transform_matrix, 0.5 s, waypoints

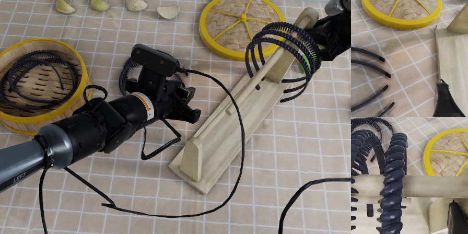R 544 -187 194, 42 67 -62, 86 -52 2, 11. L 418 36 146, 70 -45 -55, -46 -88 13, 24. Camera 6 0 753, 50 6 -86, 12 -99 0
right matrix: 0.305 0.857 0.415 0.544 0.540 -0.515 0.665 -0.187 0.784 0.021 -0.620 0.194; gripper: 0.011
left matrix: 0.544 -0.456 0.704 0.418 -0.160 -0.880 -0.446 0.036 0.824 0.130 -0.552 0.146; gripper: 0.024

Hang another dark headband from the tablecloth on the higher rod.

right matrix: 0.304 0.857 0.416 0.543 0.540 -0.515 0.665 -0.187 0.785 0.023 -0.619 0.194; gripper: 0.006
left matrix: 0.796 0.060 0.602 0.423 0.313 -0.892 -0.325 0.083 0.518 0.448 -0.729 0.125
